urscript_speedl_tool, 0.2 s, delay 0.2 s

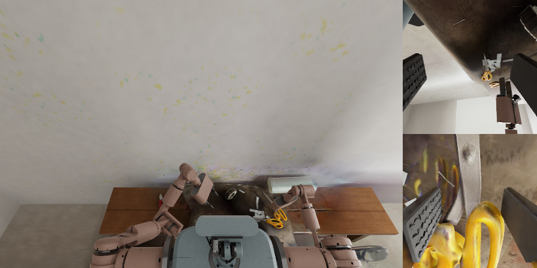R 475 1360 516, -4 100 9, 93 0 36, 53. L 44 1185 498, 49 85 -20, 38 0 93, 77. Camera 1408, -2 75 66, 100 3 0

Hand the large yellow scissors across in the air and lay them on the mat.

speedl(in_tool([0.010, -0.011, -0.031, 0.00, 0.00, 0.00]), a=5) # right
rq_move(111) # right
speedl(in_tool([0.000, 0.000, 0.000, 0.00, 0.00, 0.00]), a=5) # left
rq_move(15) # left
